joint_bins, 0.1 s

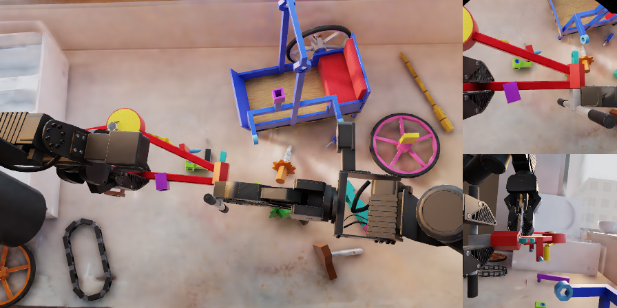R joints -35 -46 70 -94 -118 28 25, 358 60 147, 13 99 -7, 10 -9 -99, 28. L joints -23 57 -34 -125 -16 38 -79, 389 198 140, 7 -35 -93, -99 11 -12, 12. Camera 159 0 909, 32 6 -94, 2 -100 -6

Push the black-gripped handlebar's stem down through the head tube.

128 127 128 128 128 128 128 70 128 128 128 128 128 128 128 0
